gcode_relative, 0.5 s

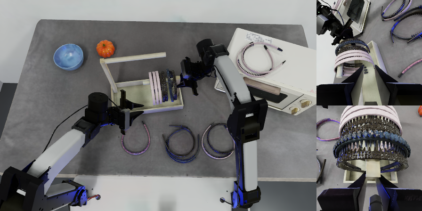R 438 -72 95, -10 64 -76, 99 14 -1, 15. L 314 75 133, 39 -78 -48, -73 6 -68, 21. Camera 4 0 929, 38 1 -93, 1 -100 -1

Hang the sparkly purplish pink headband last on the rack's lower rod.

T1 G91 G1 X0.0 Y0.0 Z0.0 A0.0 B0.0 C0.0 S0.0
T2 G91 G1 X-44.1 Y33.0 Z-13.9 A32.1 B-1.7 C-21.7 S22.6
